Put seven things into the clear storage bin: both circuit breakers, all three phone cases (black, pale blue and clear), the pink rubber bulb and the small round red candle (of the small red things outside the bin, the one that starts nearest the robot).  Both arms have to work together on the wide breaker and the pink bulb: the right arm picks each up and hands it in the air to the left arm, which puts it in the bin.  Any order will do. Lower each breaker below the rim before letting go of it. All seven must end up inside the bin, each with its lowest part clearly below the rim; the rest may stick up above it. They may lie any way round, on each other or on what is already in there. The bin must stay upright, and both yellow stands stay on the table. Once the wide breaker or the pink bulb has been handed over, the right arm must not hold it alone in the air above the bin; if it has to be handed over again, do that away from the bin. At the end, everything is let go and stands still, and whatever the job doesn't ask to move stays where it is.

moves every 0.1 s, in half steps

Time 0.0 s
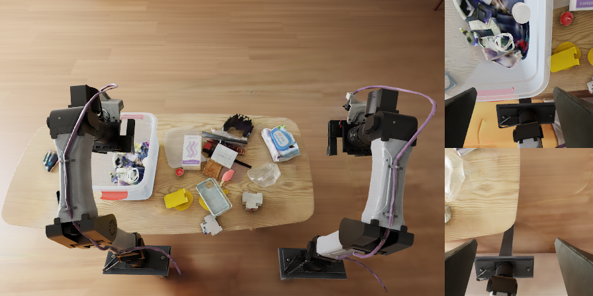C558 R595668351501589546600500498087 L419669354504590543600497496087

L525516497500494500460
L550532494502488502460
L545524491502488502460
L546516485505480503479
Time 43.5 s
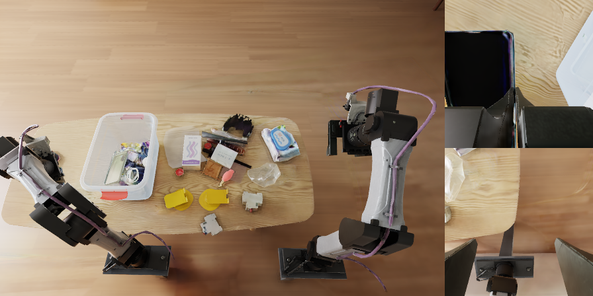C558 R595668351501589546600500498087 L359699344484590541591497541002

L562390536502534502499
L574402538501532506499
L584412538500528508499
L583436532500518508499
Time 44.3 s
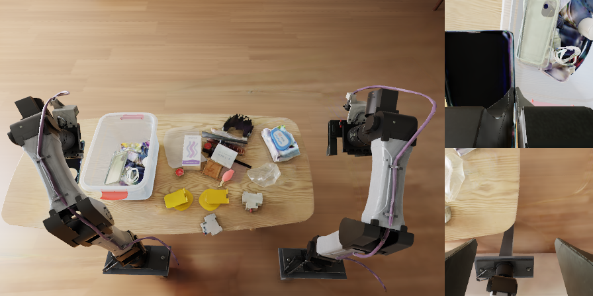C558 R595668351501589546600500498087 L384676355490588546599503516002

L555500520496494499499
L572502528497496497499
L550502517497494497499
L545510518497494495499
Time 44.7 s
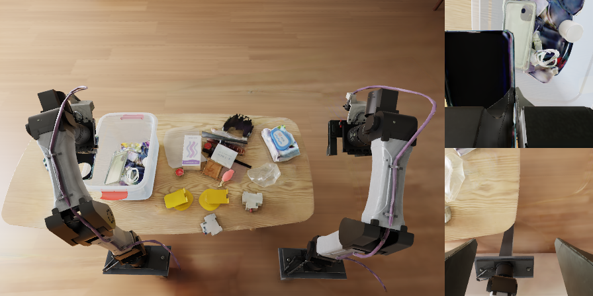C558 R595668351501589546600500498087 L395675359492589545599502513002

L552518525498498491499
L568524535496504489499
L547524528496502489499
L538548531493502484499
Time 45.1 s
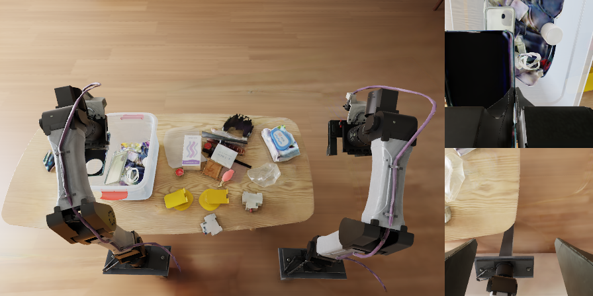C558 R595668351501589546600500498087 L404675363496588547600499509002

L534570540492504480499
L544592544487510475499
L527610534481508473499
L509618524481506473499
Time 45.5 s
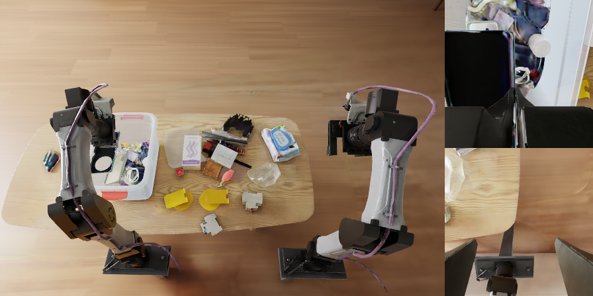C558 R595668351501589546600500498087 L408684369506588547599491504002

L494620517481504475499
L492594509484504480499
L489592502483504482499
L487590501487504485499
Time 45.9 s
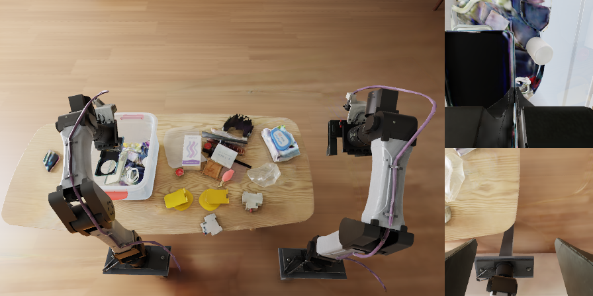C558 R595668351501589546600500498087 L406694372514589544599483503002

L486594499485502485499
L489590496484502486499
L493576494486502487499
L497568493488502489499
